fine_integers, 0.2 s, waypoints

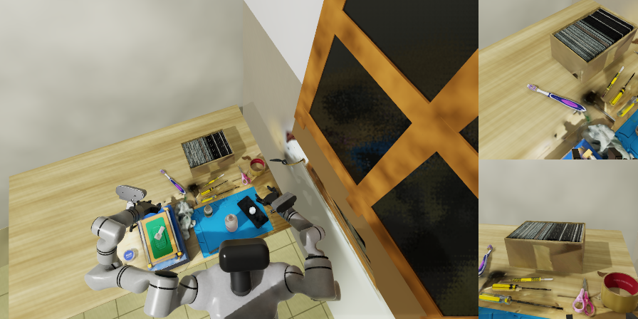R 393 -135 137, 76 45 -48, 50 -86 -1, 64. L 340 331 242, 52 -17 -83, -34 -94 -3, 38. Camera -86 3 1334, 48 -3 -88, -8 -100 -1
39275,-13483,13705,-24017,-6435,-14280,6420,34016,33061,24185,28932,-5205,8742,3753

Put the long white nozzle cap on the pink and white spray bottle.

34355,-10315,12311,-22807,-7557,-14135,6420,31043,33336,23580,30186,-6081,4897,3792
